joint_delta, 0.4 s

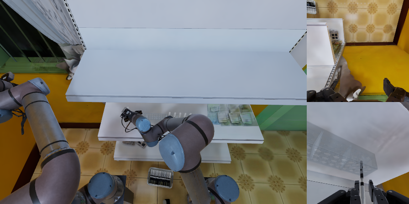R joints 129 -57 114 -194 -94 7, 478 229 662, 62 40 -67, -53 85 2, 22. L joints 128 -97 93 -110 -106 37, 387 680 990, 48 1 -88, 2 100 2, 88. Camera -109 29 1656, 57 3 -82, 2 -100 -2

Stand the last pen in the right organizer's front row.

R494525454521504496490 L447430640441519575500
